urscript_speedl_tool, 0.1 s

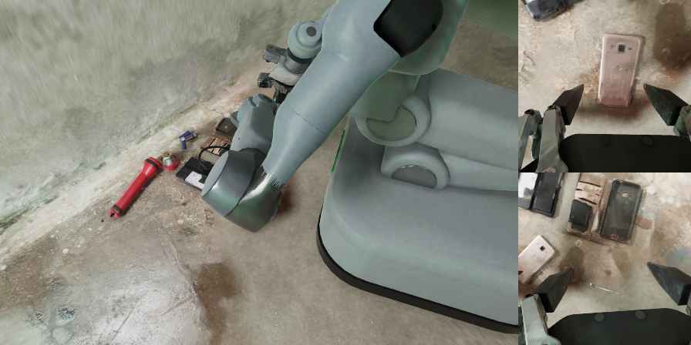R 39 892 975, -29 96 4, 14 0 99, 101. L -11 959 756, -3 99 10, 79 -3 61, 83. Camera 1019, 0 77 64, 100 0 0

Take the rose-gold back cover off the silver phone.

speedl(in_tool([0.000, 0.000, 0.000, 0.00, 0.00, 0.00]), a=5) # right
rq_move(0) # right
speedl(in_tool([0.014, 0.045, 0.047, 0.00, -0.14, 0.23]), a=5) # left
rq_move(47) # left
